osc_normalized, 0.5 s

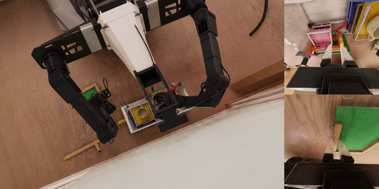R 42 -245 47, -26 -1 -97, 8 -100 -1, 14. L 216 55 180, -16 1 -99, -19 -98 3, 22. Camera 328 -115 1494, -13 6 -99, 42 91 0

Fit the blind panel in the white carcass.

[-0.092, 0.086, 0.329, 0.183, 0.028, 0.161, 1.00, 0.021, 0.099, 0.092, -0.102, 0.047, -0.268, 0.57]
